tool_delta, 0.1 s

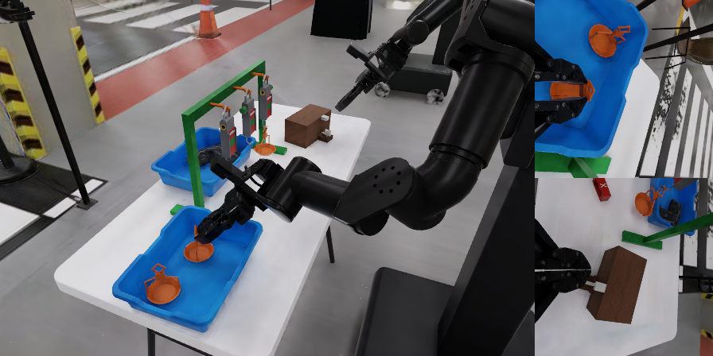R 263 559 1276, -57 80 18, 30 0 95, 0. L -167 648 694, -74 67 -6, -8 0 100, 19. Camera 721, 0 57 83, 100 0 0

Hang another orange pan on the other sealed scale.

R500500500500500500500 L502501498500500500493
